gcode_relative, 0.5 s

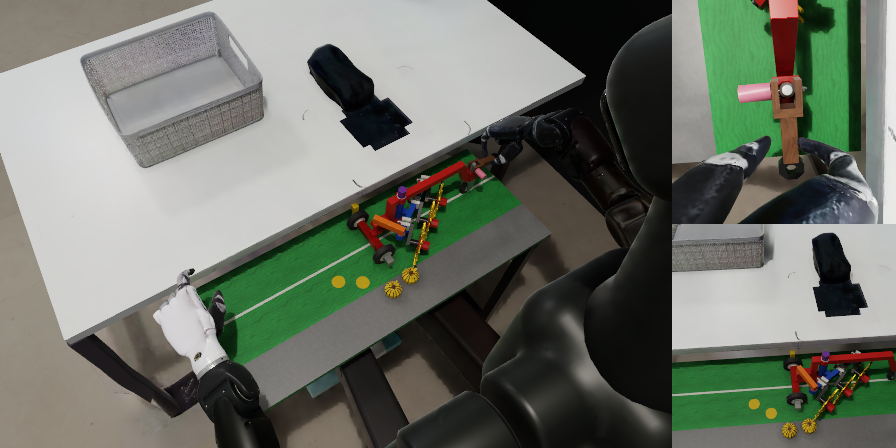R 501 -334 -28, 1 22 -98, 100 0 1, 22, tips 1 90 167, -1 132 183, -14 93 121, -32 100 124, -51 106 119. L 450 362 72, 73 -43 -52, 68 40 62, 52, tips -4 89 165, -5 159 169, 12 111 112, 28 109 113, 48 110 110. Camera -14 345 882, 48 -26 -84, -47 -88 0

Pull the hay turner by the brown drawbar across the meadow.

T1 G91 G1 X-1.1 Y-5.2 Z24.6 A0.1 B-0.1 C0.0 S28.3
T2 G91 G1 X0.0 Y0.0 Z0.0 A0.0 B0.0 C0.0 S56.8
